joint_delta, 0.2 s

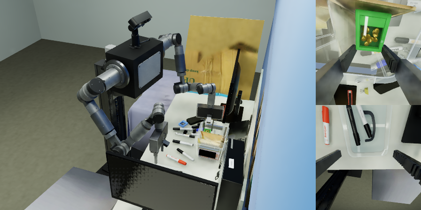R joints 133 -86 -108 -104 25 142 18, 381 -237 179, 1 0 -100, 21 -98 0, 91. L joints -107 -102 127 -97 -1 117 30, 469 211 91, 0 0 -100, -94 -35 0, 43. Torso joints 666. Base. Camera 981 -1209 1285, -44 70 -56, 85 53 0

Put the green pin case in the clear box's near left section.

R500500500500500500500501 L503501501507501490500457 B500500500
